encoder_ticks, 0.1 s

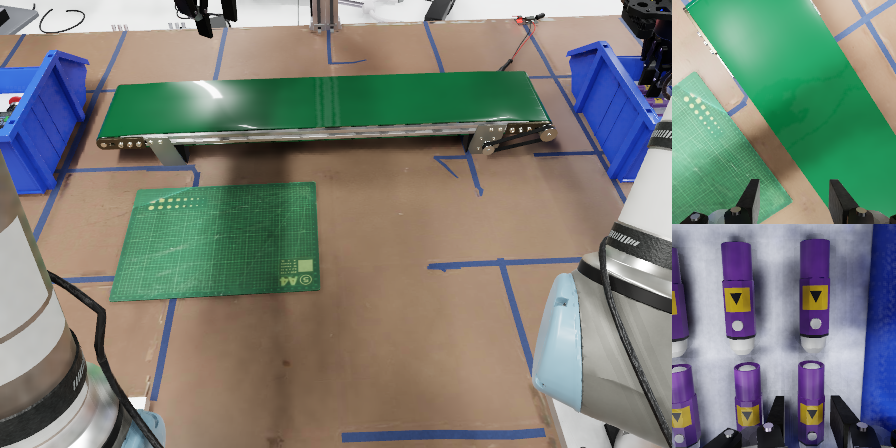R joints 61 -50 79 -121 -93 -118, 686 -630 42, 0 -6 -100, 100 -3 0, 33. L joints -98 -105 -85 -80 90 -63, 577 160 256, 0 0 -100, 82 -57 0, 50. Camera -131 18 631, 65 -2 -76, -5 -100 -1
2736,1481,2946,671,996,709,33,935,849,1086,1139,3071,1330,50

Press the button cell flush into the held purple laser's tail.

2737,1474,2941,681,996,709,32,935,849,1087,1138,3071,1330,50
